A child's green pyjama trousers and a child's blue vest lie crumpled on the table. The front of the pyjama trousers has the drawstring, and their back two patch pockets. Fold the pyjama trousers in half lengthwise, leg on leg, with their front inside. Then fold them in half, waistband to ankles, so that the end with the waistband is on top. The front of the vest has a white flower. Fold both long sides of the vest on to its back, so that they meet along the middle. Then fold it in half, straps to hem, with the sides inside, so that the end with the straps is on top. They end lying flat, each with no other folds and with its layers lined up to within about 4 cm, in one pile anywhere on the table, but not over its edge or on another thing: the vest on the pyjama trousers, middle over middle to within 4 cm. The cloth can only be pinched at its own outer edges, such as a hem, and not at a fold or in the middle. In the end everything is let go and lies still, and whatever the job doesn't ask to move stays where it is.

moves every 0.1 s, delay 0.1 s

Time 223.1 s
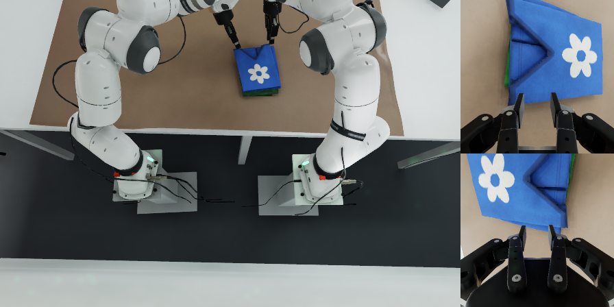C574 R547742447508590456485544588037e576643369 L511742442543584466516456411036e429643365

R499498499 L500498498
R500499498 L499499497
R501499498 L499499497
R500491505 L493491503
R499482511 L488483509
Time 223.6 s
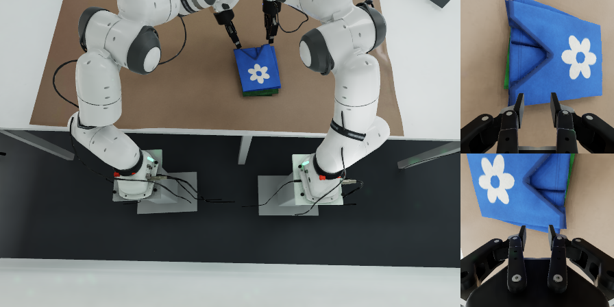C574 R546741447507590457485544589037e576643369 L512742442543584466515456411036e429643365

R497469522 L480471519
R496460530 L473461525
R502457527504500500500 L465456522503500504500
R507458521509500501500 L461454515506502508500
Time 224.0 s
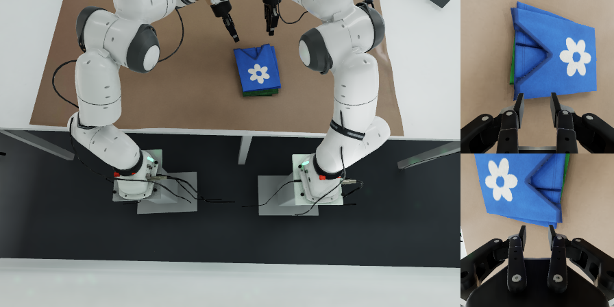C574 R545732452507590458484543589037e576644370 L508734446544583466514456411036e428643366

R515469506514500502500 L458464502510503514500
R522476492519500502500 L458472491513503518500
R530484480522500502500 L459482483515503520500
R534488467522499502500 L459489477516502520500
